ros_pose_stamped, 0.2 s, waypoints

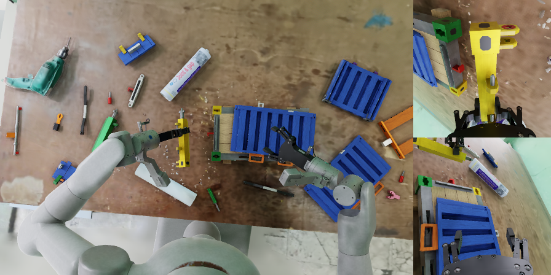R 404 -147 148, 44 80 -40, 77 -10 63, 71. L 396 139 85, 37 -49 -79, -18 80 -58, 22. Camera 265 32 1150, 12 2 -99, 16 -99 0
right_pose: {position: {x: 0.4041, y: -0.1473, z: 0.1481}, orientation: {x: -0.509, y: -0.664, z: -0.540, w: 0.086}}
right_gripper: {position: 0.0706}
left_pose: {position: {x: 0.3957, y: 0.1390, z: 0.0850}, orientation: {x: -0.143, y: 0.935, z: -0.286, w: 0.156}}
left_gripper: {position: 0.0220}

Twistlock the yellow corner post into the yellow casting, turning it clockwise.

right_pose: {position: {x: 0.4041, y: -0.1472, z: 0.1481}, orientation: {x: -0.510, y: -0.665, z: -0.540, w: 0.086}}
left_pose: {position: {x: 0.3961, y: 0.1379, z: 0.0888}, orientation: {x: -0.142, y: 0.933, z: -0.290, w: 0.157}}
left_gripper: {position: 0.0000}
